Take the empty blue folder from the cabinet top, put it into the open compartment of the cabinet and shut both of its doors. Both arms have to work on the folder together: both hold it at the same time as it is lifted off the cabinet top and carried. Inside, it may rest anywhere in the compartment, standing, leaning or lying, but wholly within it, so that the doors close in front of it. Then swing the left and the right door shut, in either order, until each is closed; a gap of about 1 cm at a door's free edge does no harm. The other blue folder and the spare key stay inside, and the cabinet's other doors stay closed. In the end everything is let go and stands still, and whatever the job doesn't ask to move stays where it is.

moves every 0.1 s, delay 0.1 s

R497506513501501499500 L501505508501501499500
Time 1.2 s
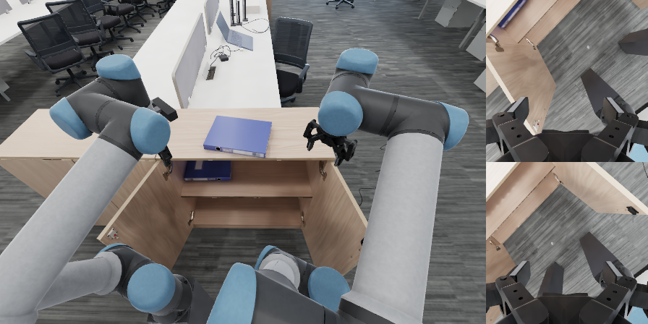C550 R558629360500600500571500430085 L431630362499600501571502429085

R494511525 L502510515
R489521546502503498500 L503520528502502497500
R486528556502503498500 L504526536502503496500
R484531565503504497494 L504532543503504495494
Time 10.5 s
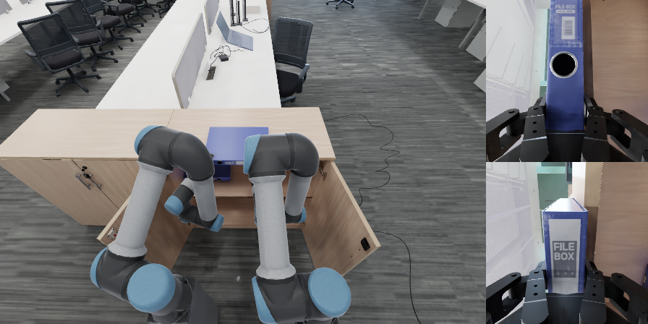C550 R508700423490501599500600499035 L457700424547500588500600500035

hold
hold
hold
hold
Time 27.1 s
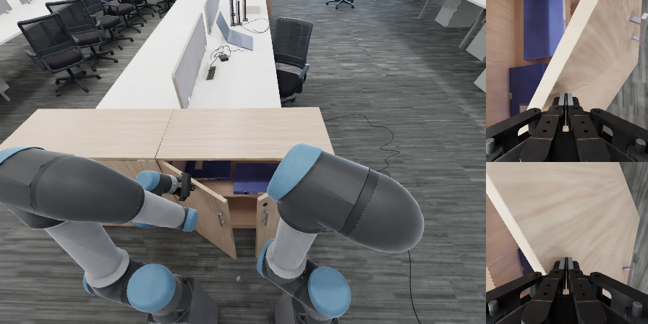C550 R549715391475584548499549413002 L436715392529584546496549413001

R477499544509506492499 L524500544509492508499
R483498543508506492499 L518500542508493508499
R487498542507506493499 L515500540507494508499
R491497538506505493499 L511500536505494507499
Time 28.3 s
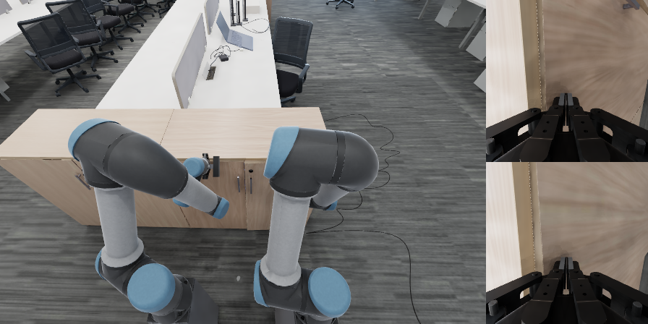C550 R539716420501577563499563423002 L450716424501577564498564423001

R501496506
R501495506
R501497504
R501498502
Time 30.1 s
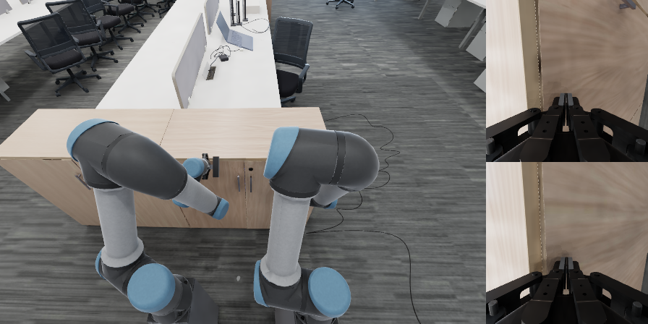C550 R539714421501577564499564423007 L449715421501577564498564423008

R501474459500500500511 L501473462500499499510
R500468464500500500534 L502467468501499499534
R500468470499500500524 L501466474501500499527
R500468476499500500537 L501466480500500500537
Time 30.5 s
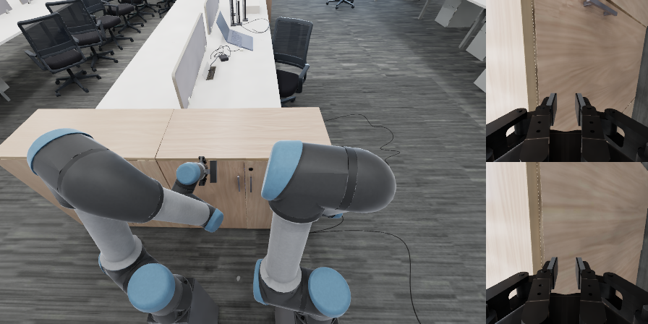C550 R539704409501576565499565424028 L449705409501577564499564423027

R501469475499500500527 L501466480500500500529
R500475479499500500528 L502471485500500500527
R500481482499500500522 L501478488500500500515
R500493489499500500511 L501489494500500500510
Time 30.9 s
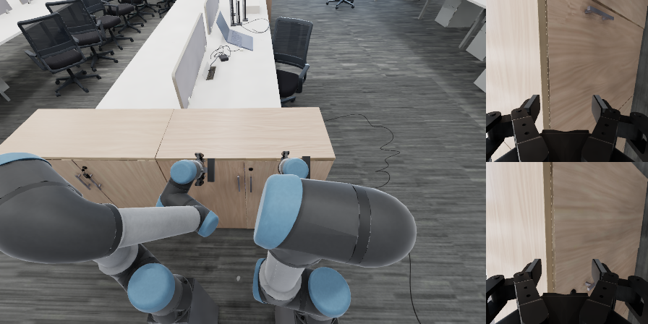C550 R539693402501576565499565424064 L449694402501576564498564424065

R500499493 L501495497
R500505495
R499505495
R499504495
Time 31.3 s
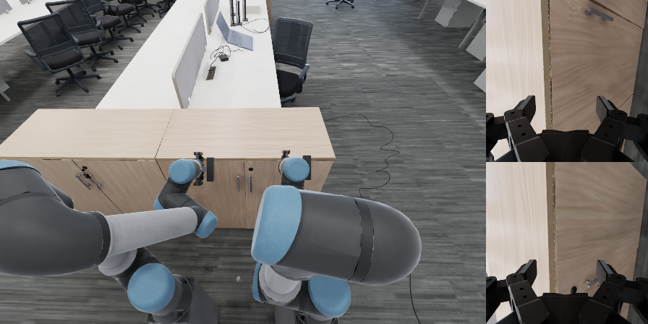C550 R539691401502576565499565424070 L449692401501576565498565424070

R499504496
R500503497
R500502498
hold
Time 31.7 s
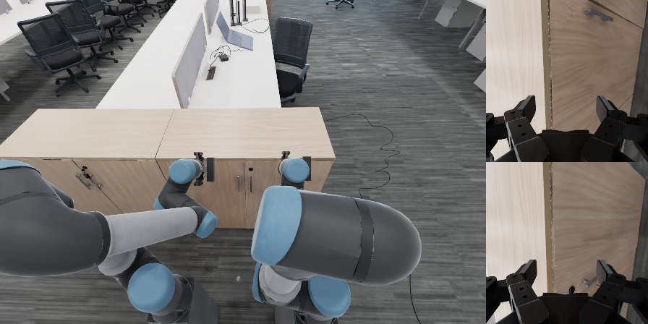C550 R539691400501577564499564423070 L449692401501576565498565424070

hold
hold
hold
hold
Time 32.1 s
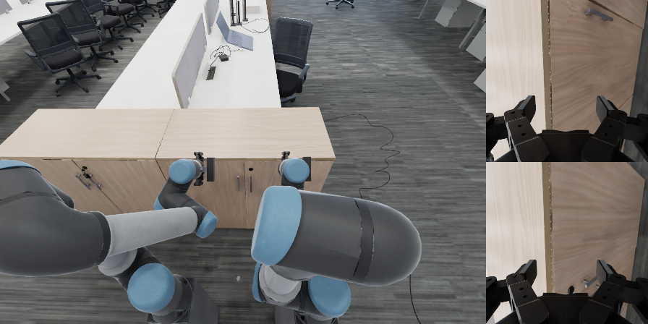C550 R539692400501577564499564423070 L449692401501576565498565424070

hold
hold
hold
hold
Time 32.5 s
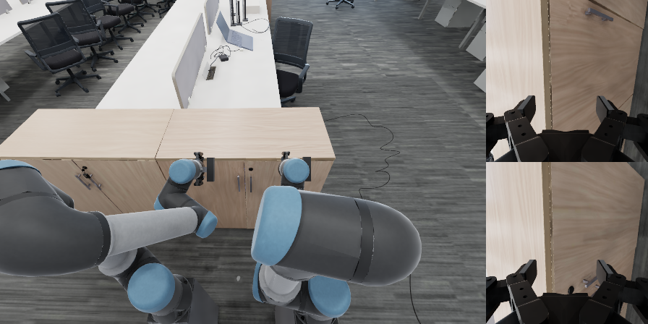C550 R539692400501577564499564423070 L449692401501576565498565424070

hold
hold
hold
hold
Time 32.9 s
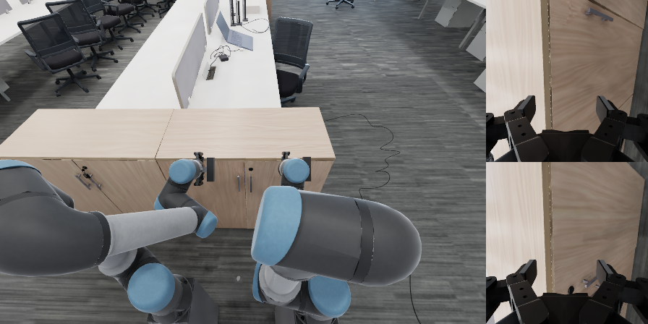C550 R539692400501577564499564423070 L449692401501576565498565424070

done
